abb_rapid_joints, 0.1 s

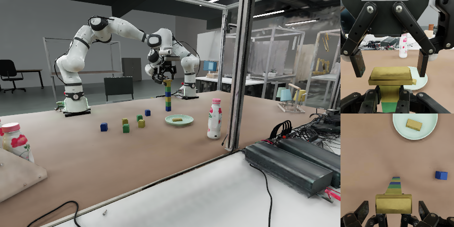R joints -71 -35 124 -93 28 115 48, 298 79 240, 8 1 -100, 1 -100 -1, 88. L joints 21 -50 -100 -142 53 149 -134, 297 80 210, 96 0 -28, 0 -100 0, 32. Camera 1441 -610 386, -81 51 -29, 53 85 0
T_ROB_R: MoveAbsJ [-71.0,-35.2,124.3,-92.8,28.2,114.6,47.7], vmax, fine, tool0;
T_ROB_R: g_MoveTo 88.2;
T_ROB_L: MoveAbsJ [21.1,-49.7,-100.4,-142.2,53.0,148.7,-133.8], vmax, fine, tool0;
T_ROB_L: g_MoveTo 31.9;

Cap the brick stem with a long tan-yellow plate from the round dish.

T_ROB_R: MoveAbsJ [-71.5,-35.3,124.3,-91.8,28.1,113.7,47.7], vmax, fine, tool0;
T_ROB_L: MoveAbsJ [21.5,-49.4,-100.8,-142.0,52.8,148.7,-133.5], vmax, fine, tool0;
T_ROB_L: g_MoveTo 7.1;
